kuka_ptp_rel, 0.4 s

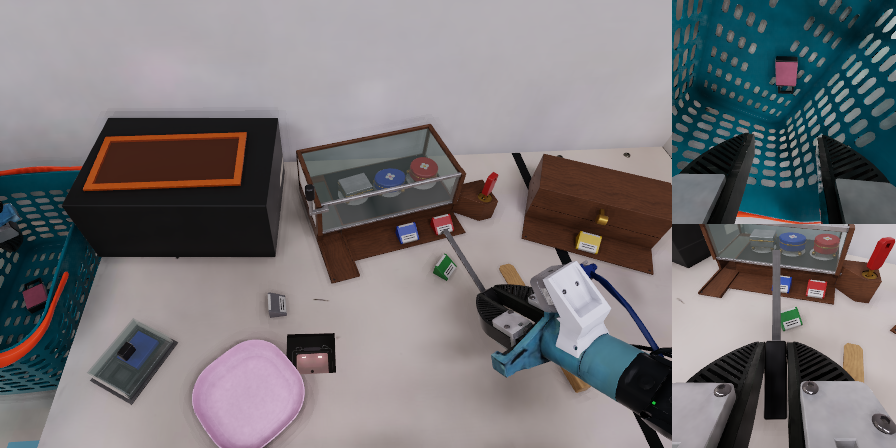R joints -19 69 -6 -68 -41 35, 271 -219 220, 77 40 -50, 46 -89 0, 18. L joints 32 118 -86 -2 38 0, 426 552 176, 36 21 -91, -53 84 -1, 54. Camera -15 15 752, 63 -4 -77, -6 -100 0

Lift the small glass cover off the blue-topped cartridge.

R: GRIP(0.0)
L: PTP_REL {A1 1.20, A2 -16.48, A3 13.29, A4 -6.34, A5 7.53, A6 23.24}
L: GRIP(48.6)
